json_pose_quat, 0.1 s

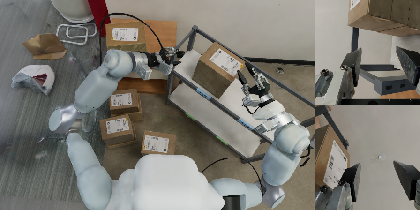R 459 -292 809, 89 45 1, 11 -26 96, 47. L 558 -70 721, 39 -82 -42, -47 22 -86, 47. Camera 46 26 1519, 34 0 -94, 3 -100 1
{"right": {"position": [0.459, -0.292, 0.809], "rotation": [0.282, 0.448, 0.540, 0.654], "gripper": 0.047}, "left": {"position": [0.558, -0.070, 0.721], "rotation": [0.032, -0.321, 0.781, -0.535], "gripper": 0.047}}

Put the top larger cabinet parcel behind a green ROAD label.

{"right": {"position": [0.468, -0.242, 0.821], "rotation": [0.281, 0.390, 0.544, 0.688]}, "left": {"position": [0.550, -0.026, 0.729], "rotation": [0.022, -0.341, 0.772, -0.536], "gripper": 0.046}}
